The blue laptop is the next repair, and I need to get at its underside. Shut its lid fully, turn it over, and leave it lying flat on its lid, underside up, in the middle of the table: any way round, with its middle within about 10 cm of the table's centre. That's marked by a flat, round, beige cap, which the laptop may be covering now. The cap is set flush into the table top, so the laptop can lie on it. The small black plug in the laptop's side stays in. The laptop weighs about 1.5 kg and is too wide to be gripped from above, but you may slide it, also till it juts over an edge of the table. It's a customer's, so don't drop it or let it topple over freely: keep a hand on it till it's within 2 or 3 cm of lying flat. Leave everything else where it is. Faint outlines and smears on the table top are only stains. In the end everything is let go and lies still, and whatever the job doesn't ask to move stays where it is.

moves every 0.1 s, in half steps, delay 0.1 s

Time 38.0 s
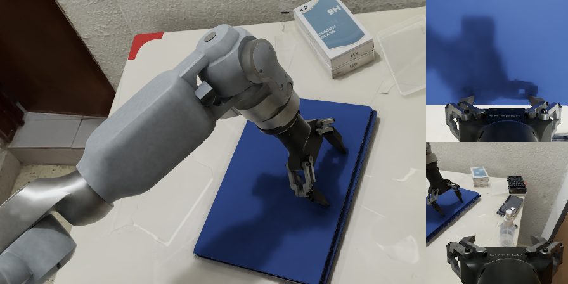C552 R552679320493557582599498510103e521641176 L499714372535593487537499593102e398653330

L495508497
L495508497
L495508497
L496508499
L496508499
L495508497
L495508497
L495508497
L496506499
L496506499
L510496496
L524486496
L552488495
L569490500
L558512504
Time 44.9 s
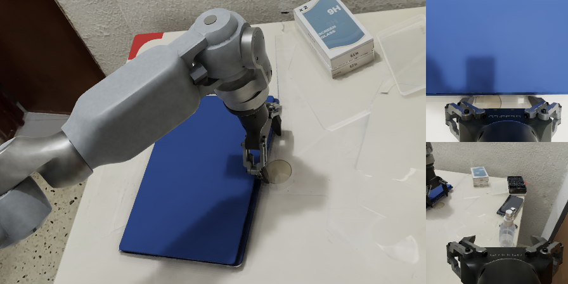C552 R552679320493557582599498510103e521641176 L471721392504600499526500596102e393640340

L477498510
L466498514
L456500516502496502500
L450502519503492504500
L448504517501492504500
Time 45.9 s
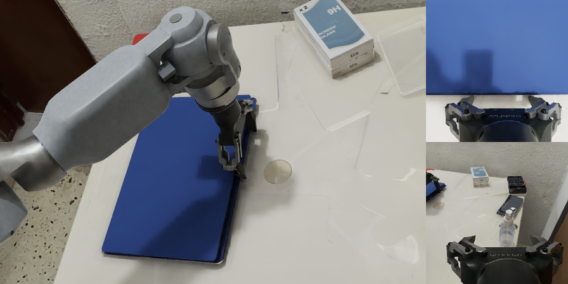C552 R552679320493557582599498510103e521641176 L459719395506600499521499598102e383640338

L439510513501490504500
L441510512499490504500
L441512512499490504500
L437512511499490504500
L437510509501490506500
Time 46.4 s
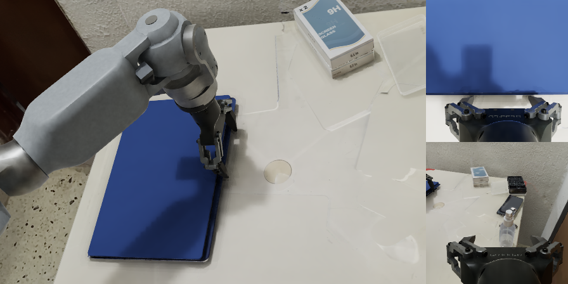C552 R552679320493557582599498510103e521641176 L451719397506600499516500599102e378640337

L437512509501490506500
L500500500500500500500
L500500500
L506500497
L490500504
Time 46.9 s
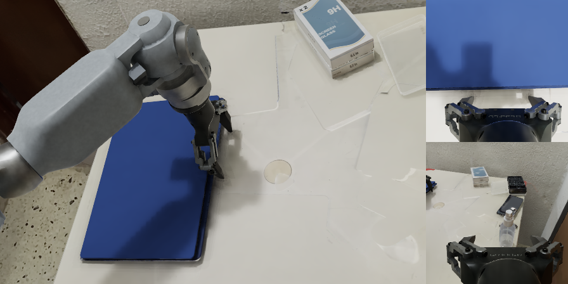C552 R552679320493557582599498510103e521641176 L448719397507600499516500599102e376640336

hold
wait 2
L491508497501496506500
L485514496502492512500
L483510497501494508500
L482504501
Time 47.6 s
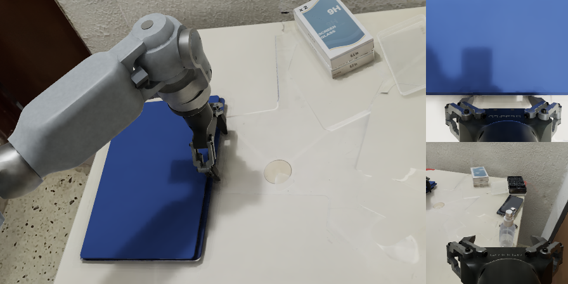C552 R552679320493557582599498510103e521641176 L447720397503600500514499599102e376640336

L465500506
L449500509500496502500
L433502512501492504500
L429502514501490504500
L427504513498490502500
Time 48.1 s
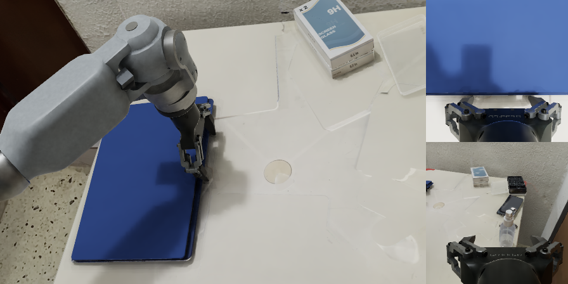C552 R552679320493557582599498510103e521641176 L440720398503600500511499599102e371639335

L425504513499490504500
L423504511501488504500
L425504511501488504500
L422506509501490504500
L422506507501490504500
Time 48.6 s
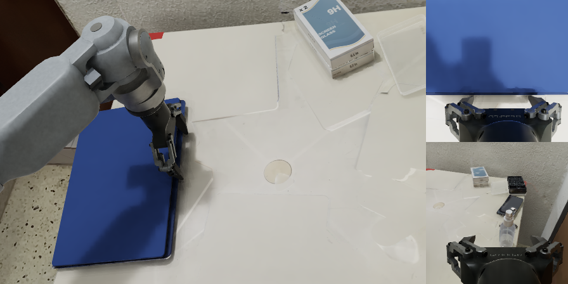C552 R552679320493557582599498510103e521641176 L426719400504600500504500600102e364637332

L424506507501490504500e472504478
L500500500500500500500
L500500500
L490502502
L504500501
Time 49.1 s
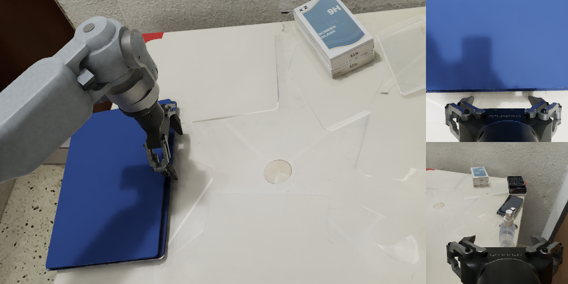C552 R552679320493557582599498510103e521641176 L426718400504600500505500600102e362637331

L506500501
hold
L498500502
L498498502
hold
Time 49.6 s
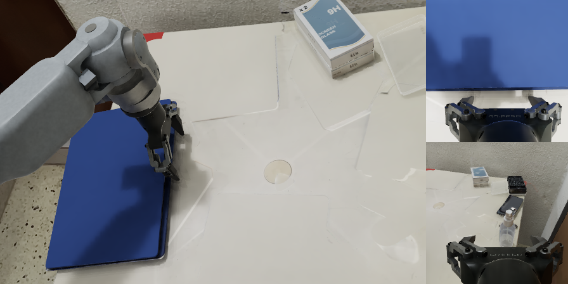C552 R552679320493557582599498510103e521641176 L426719400504600500505500600102e363637331

hold
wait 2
L480504499500498502481
L459508499501496504481
L443508500500494502487
L428510506501494504500
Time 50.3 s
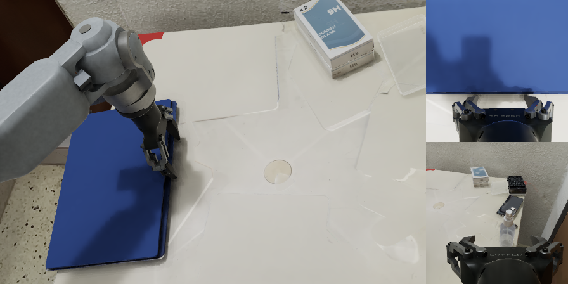C552 R552679320493557582599498510103e521641176 L424718399505600500503500600085e360637330

L424512507499494506500
L442510504499496504500e485508482
L464510500e491512485
L473510499
L504500497
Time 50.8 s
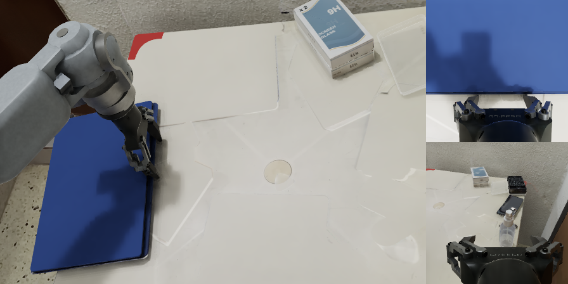C552 R552679320493557582599498510103e521641176 L415718401504600501500499600085e357637327

L530492499
L530474499
L522456498
L494446501513512504500
L483440497525524506500
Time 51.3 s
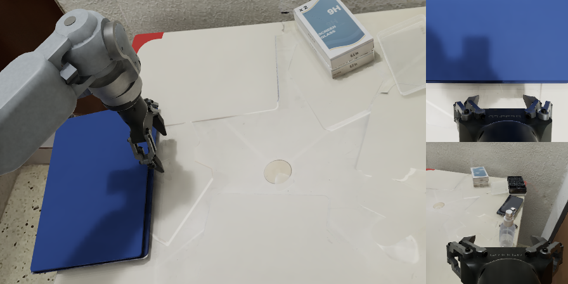C552 R552679320493557582599498510103e521641176 L419712401502600502501498600084e357635329

L460454491536538508500
L441468486540548509500
L428476480540550507500
L430474480541550503500
L423478477540548499500e395416374
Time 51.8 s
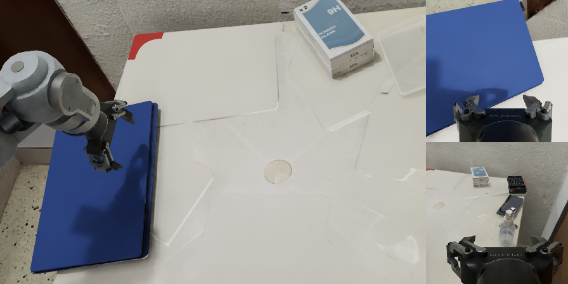C552 R552679320493557582599498510103e521641176 L403702401502593536535466587084e335624312

L419484476538550497500e410380380
L412494475539546491500
L400502475538544487500
L392508472539542481500e490352475
L371510472543540476500e501408494
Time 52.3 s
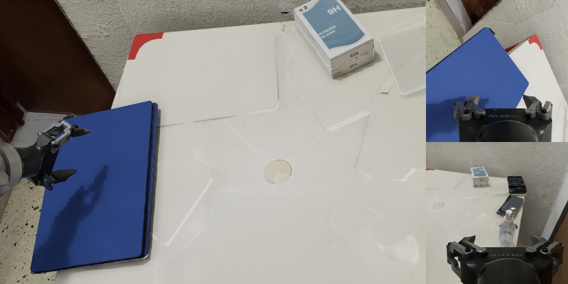C552 R552679320493557582599498510103e521641176 L382697399531570565559433545084e317596290

L366526475547536469500e501498504
L362542475551532465500e500588502
L382572478544522460500e511670496
L404594482537516455500e537730492
L443596488517502456500e554706495
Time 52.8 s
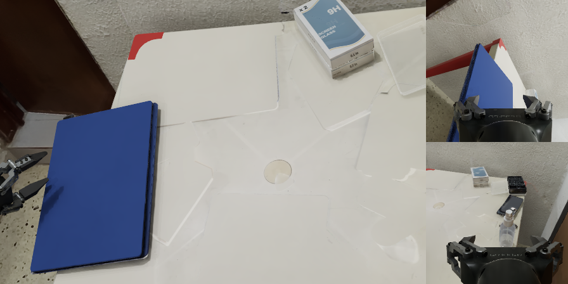C552 R552679320493557582599498510103e521641176 L365702396562531572541409503084e319604289

L484578501501494459500e566662507
L521544502497496462500
L534516508500496465500
L527508505500498476500
L522508500497500484500
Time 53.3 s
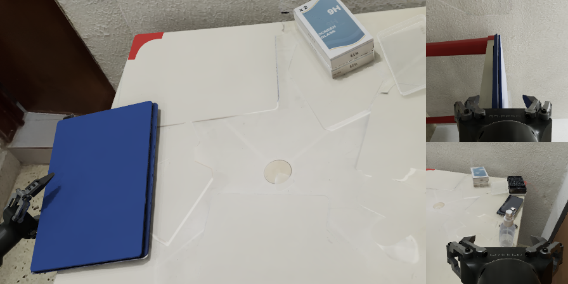C552 R552679320493557582599498510103e521641176 L367715395568505573508400499083e332638290

L504500501499500492500
hold
hold
hold
hold
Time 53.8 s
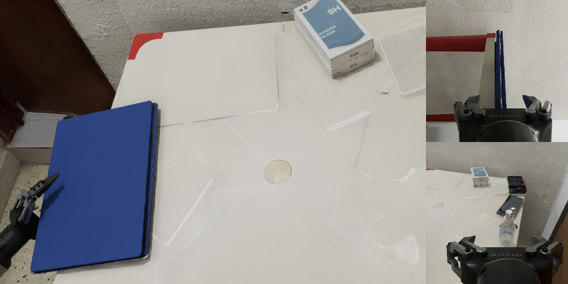C552 R552679320493557582599498510103e521641176 L369716395568501574503400499083e334642291

hold
hold
L498502500500498498460
L498502500499496496460
L496500499499496494460
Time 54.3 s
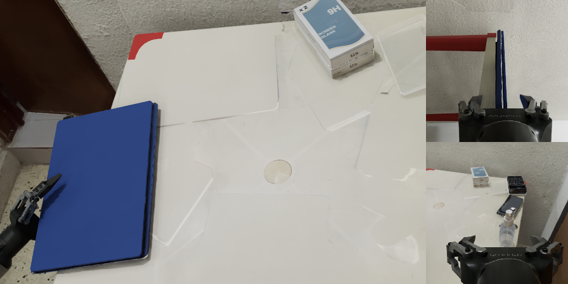C552 R552679320493557582599498510103e521641176 L369716395567501574502400500063e335642291

L495502497499498496460
L496502501500498498460
L498502500500498498471
L498498500500498498481
L498498500500498500481
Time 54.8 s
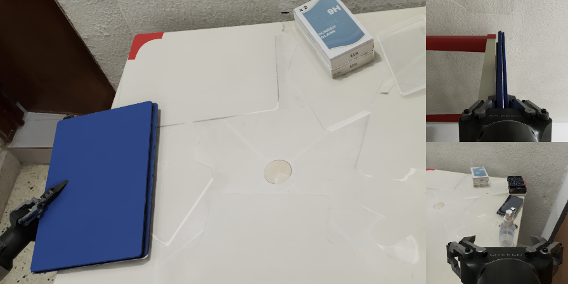C552 R552679320493557582599498510103e521641176 L369716395567500575500400500020e335642290

L500490500501498506481
L500484502500500510490
L502462502500500524490
L504446501500500536490
L516428499500500545490
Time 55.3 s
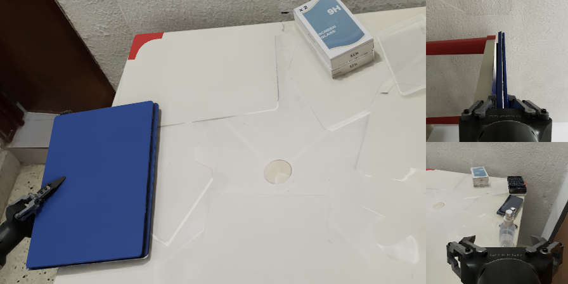C552 R552679320493557582599498510103e521641176 L369711395566509575512401501021e328631288

L522422498501500551490
L534420498499500553490
L540420497499500553490
L550422497499500553490
L555424499499500551490
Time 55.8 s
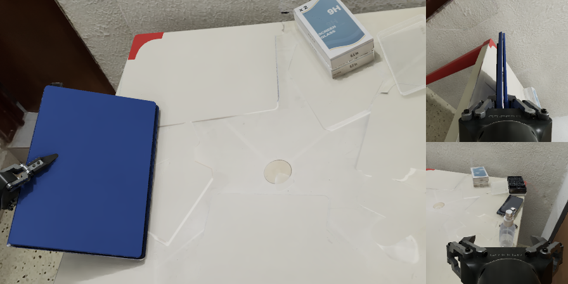C552 R552679320493557582599498510103e521641176 L374692395554538575557418501021e317590289

L567426499499500551490
L573426500501500551490
L584432502503500550490
L590434505503502550490e510490521
L599434509504506544490e496542525
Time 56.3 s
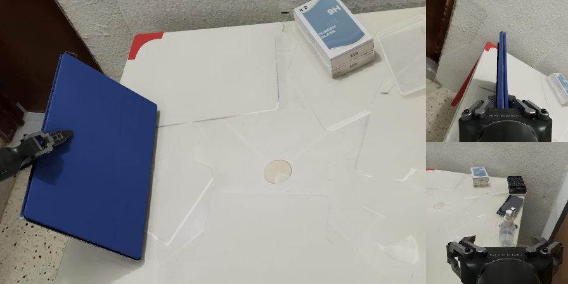C552 R552679320493557582599498510103e521641176 L390677395529561574589455502020e321568292

L606432514503514540490
L616434527507526529490
L630430536511538529490e577414619
L643440540514548524490e591404614
L634458534514552520490
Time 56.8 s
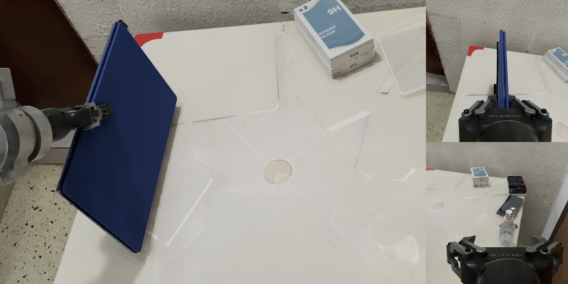C552 R552679320493557582599498510103e521641176 L415668398522569569598487482020e329566309

L609476530511552514490
L600476536512552510490
L590474541511554502490
L583474545508554499490e527500528
L575474548508552497490e530506533
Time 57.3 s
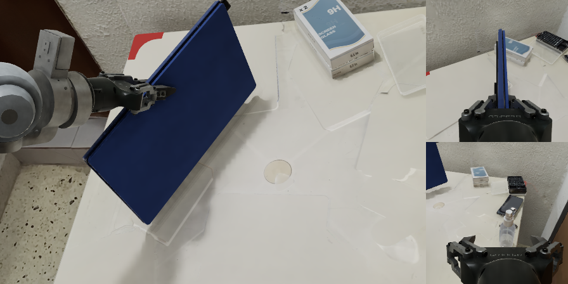C552 R552679320493557582599498510103e521641176 L443667401550570551573498432020e346556325

L574472552507552495490
L576470554507554495490
L577470556507552495490
L575468558507550493490
L579462557508552490490
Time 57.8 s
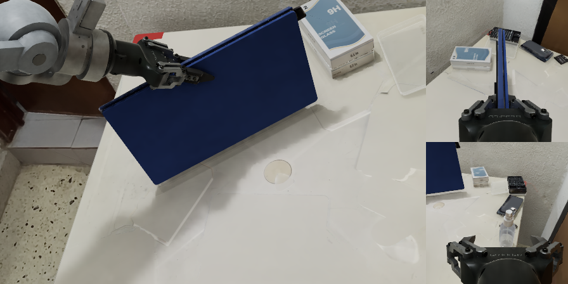C552 R552679320493557582599498510103e521641176 L458668405567571522535496406020e358558336

L570464555509542492490
L558466553509532492490
L542466541507522493490e539530526
L534468531507514491490e523522514
L526468522505506491490
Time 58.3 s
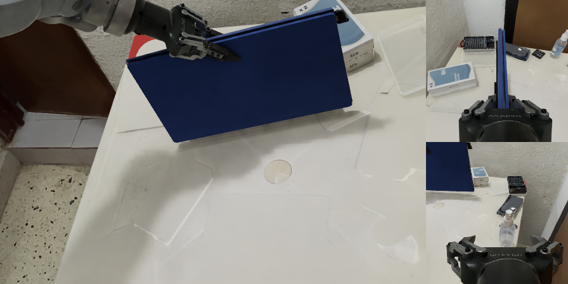C552 R552679320493557582599498510103e521641176 L469668412571570500504497400020e374565347

L523470514505502493490
L520470511505500493490
L520470509505500493490
L520470509505500493490
L518470509505500491490
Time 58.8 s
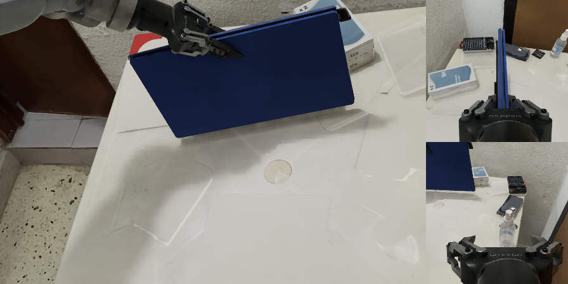C552 R552679320493557582599498510103e521641176 L470667413571570500502497400020e376566348

L516474509503500493490
L509484505
L505492503
L502496502
L502496502
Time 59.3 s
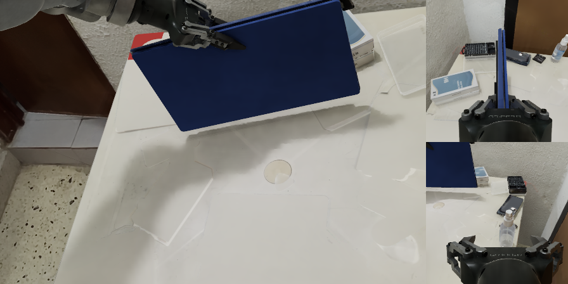C552 R552679320493557582599498510103e521641176 L472664414573568501502499400020e375565347

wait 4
L500502490506502499490
L501504482512500500490
L498520456524500500490
L498536431533502502490
L502556404539504501490
L508566391543506501490
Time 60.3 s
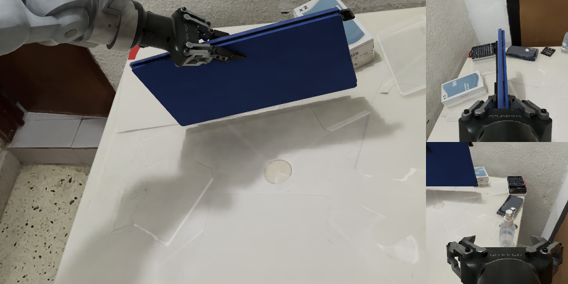C552 R552679320493557582599498510103e521641176 L472669407573566520503527404020e368561343

L507564389545504500490
L508554393547504500490e480528501
L505552400547502500490e490550514
L501558402547502502490
L500568405547502502490
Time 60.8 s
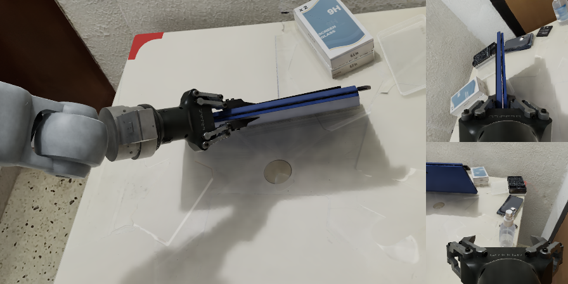C552 R552679320493557582599498510103e521641176 L473680388573552545502563423020e365567343

L500578405547502502490
L499588413539502503490
L498596419533504502490
L496586442525504502490
L494582452515502505490
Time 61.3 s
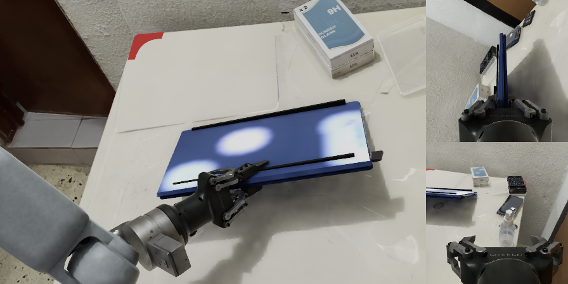C552 R552679320493557582599498510103e521641176 L474696372573530561504588452021e376594352

L492564463507502507490
L489552469503502508479
L488534476501502506478e516520501
L488528478499502506478e513510502
L488524480497502505477
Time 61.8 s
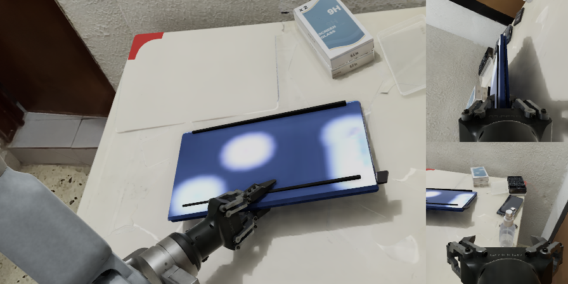C552 R552679320493557582599498510103e521641176 L475703369573526563503591459024e382607352

L488522480497502505490
L488522480497502505490
L488522480497502505490
L491520481
L493512485
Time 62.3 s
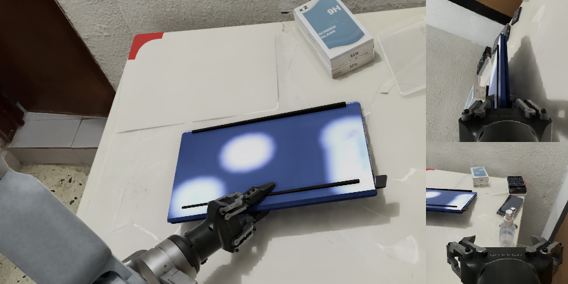C552 R552679320493557582599498510103e521641176 L474705368573527563502591458025e382607352

L498506490
L501502492
L501502494
L501500496
hold
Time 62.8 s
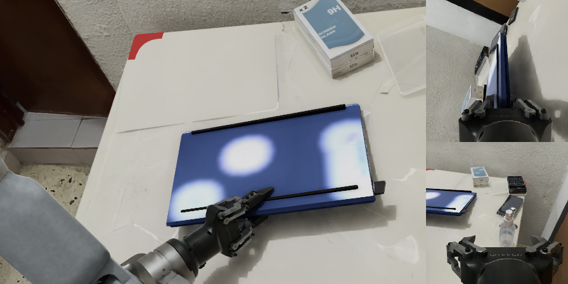C552 R552679320493557582599498510103e521641176 L473706367573528563502591458026e382608352

hold
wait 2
L502498500498502500540
L502494500496502501540
L506484511491498497540
L512480522487498496540
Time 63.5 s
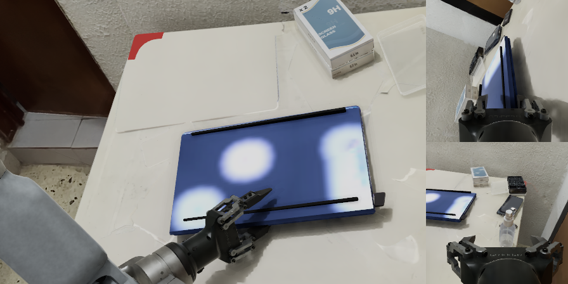C552 R552679320493557582599498510103e521641176 L472708365572533560499588453065e382605352

L515484526481498495537e512448510
L515486530475498494525e514438510
L511488514479500496510
L502492502485500496500
L492502487487498498500
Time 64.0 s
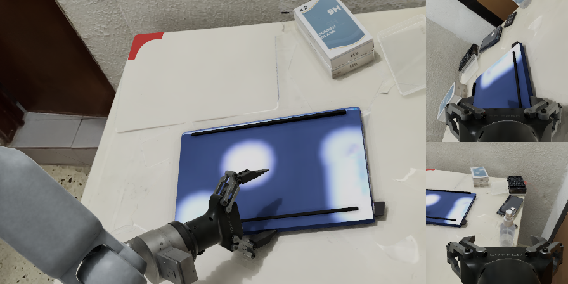C552 R552679320493557582599498510103e521641176 L475708366573543553500578437102e383596353

L486502480489498498500e507486503
L480490469486498498500e500468500
L477476463482500499500
L466440457473500499500
L456410457469498499500
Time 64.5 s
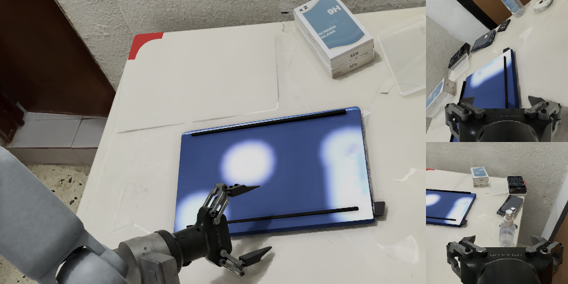C552 R552679320493557582599498510103e521641176 L469706357573550546500567426102e379588352

L462390468475498498500
L467388475479500498500e410376428
L478414490487498496500e428412435
L488442500493498497500
L494474503
